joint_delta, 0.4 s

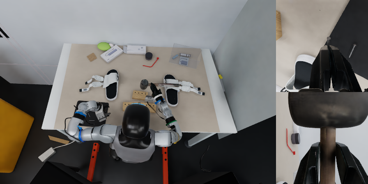R joints -28 -34 24 -1 -50 -4 -4, 384 -71 136, 84 52 13, -11 -8 99, 20. L joints 11 77 18 -15 24 -54 -62, 195 230 59, 24 -24 -94, -38 87 -32, 1. Camera -175 -16 1037, 48 3 -88, 10 -99 2

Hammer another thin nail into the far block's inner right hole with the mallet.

R500502502499496504499480 L206458221548210845458499
